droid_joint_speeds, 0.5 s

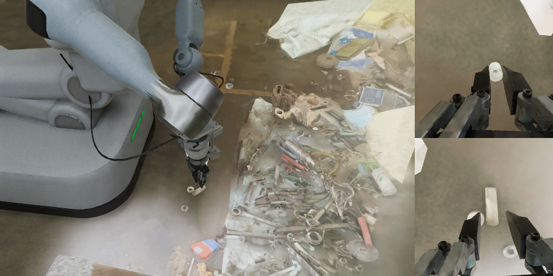R joints 6 64 -105 98 112 -24 37, 263 -111 51, 0 1 -100, 69 -72 0, 30. L joints 14 -39 83 -109 -95 35 -44, 197 189 63, 0 1 -100, -63 -78 -1, 15. Camera 386 -845 1000, -9 71 -70, 99 11 -1

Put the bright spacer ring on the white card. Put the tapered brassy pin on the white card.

[0.06, 0.06, -0.09, 0.00, 0.06, 0.07, -0.03, 0.71, -0.01, -0.34, 0.10, 0.08, -0.25, -0.16, -0.24, 1.00]
